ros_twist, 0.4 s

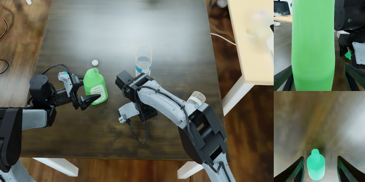R 350 -35 22, 10 -18 -98, 90 43 1, 52. L 398 168 126, 43 -89 -13, -90 -44 4, 77. Camera 2 1 883, 45 1 -89, 3 -100 1

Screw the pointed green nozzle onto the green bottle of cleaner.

right_twist: {linear: {x: -0.001, y: 0.000, z: 0.001}, angular: {x: 0.00, y: 0.00, z: 0.00}}
right_gripper: {position: 0.052}
left_twist: {linear: {x: 0.000, y: 0.000, z: -0.001}, angular: {x: -0.01, y: -0.01, z: 0.00}}
left_gripper: {position: 0.076}
